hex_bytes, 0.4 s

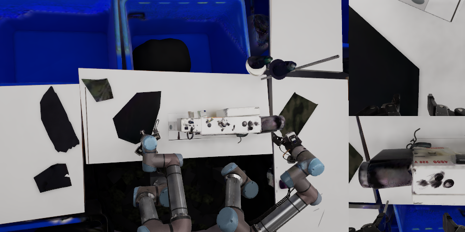R 900 1218 -61, 1 86 51, -100 1 -1, 88. L 160 1573 -107, 0 100 0, 41 0 -91, 45. Camera 1648, 22 97 3, 97 -22 0

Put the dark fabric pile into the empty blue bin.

80080080080080080000081785F9847EE7FB82D7BD
